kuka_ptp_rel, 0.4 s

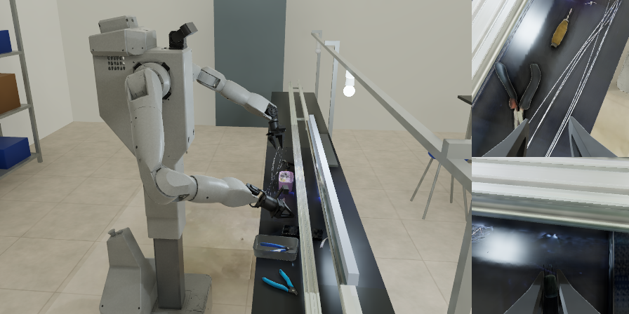R joints -20 -46 60 95 -61 -4 -35, 596 -185 32, 86 12 -50, 14 -99 0, 12. L joints 48 75 -75 -76 35 4 53, 550 503 109, 22 -49 -85, -92 -40 -1, 37. Torso joints -153. Base. Head 0 57. Camera 489 -1790 880, -8 94 -34, 100 8 0

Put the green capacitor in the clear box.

R: PTP_REL {A1 3.63, A2 -3.93, A3 -5.46, A4 3.07, A5 -3.36, A6 -0.84, A7 -2.22}
R: GRIP(0.0)
L: GRIP(37.9)
